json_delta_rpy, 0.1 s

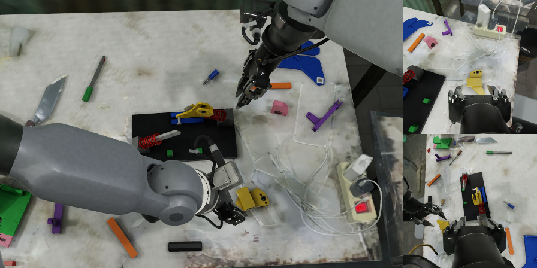R 498 -104 188, -19 34 -92, 97 -8 -23, 32. L 314 -100 64, 13 -45 -89, -94 -33 2, 71. Camera 119 -7 996, 35 -2 -94, -5 -100 0

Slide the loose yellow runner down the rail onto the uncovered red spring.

{"right": {"position": {"x": -0.4, "y": -0.2, "z": -0.3}}, "left": {"position": {"x": 1.0, "y": -4.8, "z": -10.2}, "rotation": {"roll": 0.4, "pitch": 0.5, "yaw": -0.1}, "grip": 0.82}}
